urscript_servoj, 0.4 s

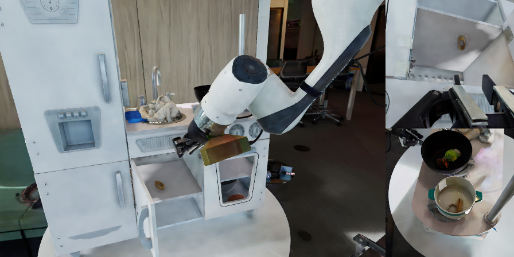R joints 7 5 15 -132 -89 168 101, 561 267 384, 68 7 -73, -9 100 2, 34. Camera 1 543 669, 83 -45 -32, -48 -87 -3
servoj([0.1277, 0.0875, 0.2634, -2.3104, -1.5605, 2.9274, 1.7629])
rq_move(156)

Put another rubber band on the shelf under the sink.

servoj([0.1225, -0.0879, 0.2383, -2.4605, -0.8411, 2.9434, 1.0373])
